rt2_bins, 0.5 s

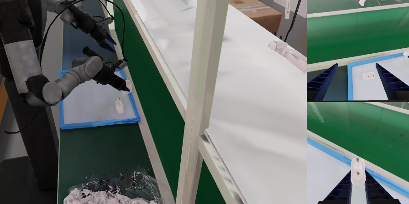R 393 -24 66, 64 38 -67, 51 -86 0, 26. L 373 235 176, 73 -13 -67, -17 -99 0, 99. Camera 234 -1228 843, 19 79 -58, 97 -23 1

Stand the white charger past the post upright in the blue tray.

0 111 142 125 127 127 125 218 128 128 128 128 128 128 10
